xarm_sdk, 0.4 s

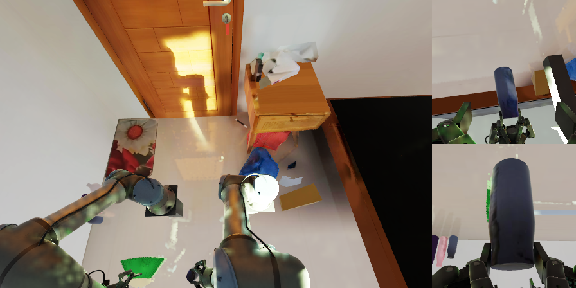R -356 95 321, -2 71 -71, -100 -5 -1, 46. L -382 345 326, 15 -83 -54, 99 8 15, 87. Camera -196 -46 1429, 46 0 -89, -4 -100 -2
right.set_servo_cartesian([-355.8, 95.4, 320.9, -179.0, 45.0, -86.6])
right.set_gripper_position(445)
left.set_servo_cartesian([-382.4, 344.5, 326.1, 164.3, 55.6, 81.4])
left.set_gripper_position(842)

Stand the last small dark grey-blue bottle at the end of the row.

right.set_servo_cartesian([-346.2, 157.7, 302.9, -181.2, 45.9, -91.7])
right.set_gripper_position(54)
left.set_servo_cartesian([-388.0, 263.1, 298.6, 180.2, 60.0, 110.6])
left.set_gripper_position(850)
